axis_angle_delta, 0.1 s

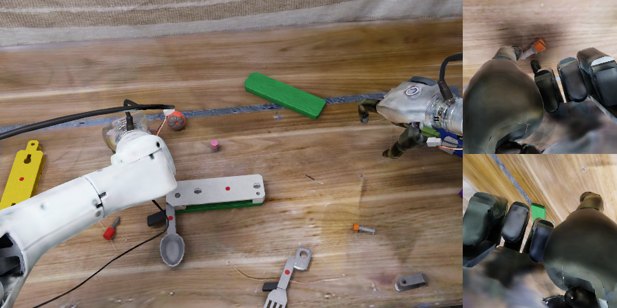R 539 -310 141, 20 6 -98, -94 -28 -20, 62, tips -17 -124 248, -16 -198 249, 5 -144 145, 30 -140 147, 46 -147 132. L 670 113 12, 10 -12 -99, 79 61 0, 21, tips -44 149 232, -43 180 231, -22 150 141, 1 149 140, 15 160 128. Camera 29 42 881, 57 -9 -82, -15 -99 0

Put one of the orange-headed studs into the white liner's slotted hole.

right position: 0.0 0.0 0.0; gripper: 6.5; thumb: 0.0 0.0 0.0; index: 0.0 0.0 0.0; little: 0.0 0.0 0.0
left position: 0.0 0.0 -0.4; rotation: 0.02 -0.11 0.99 0.1; gripper: 0.0; thumb: 0.4 0.8 -0.5; index: 0.3 -1.0 -0.4
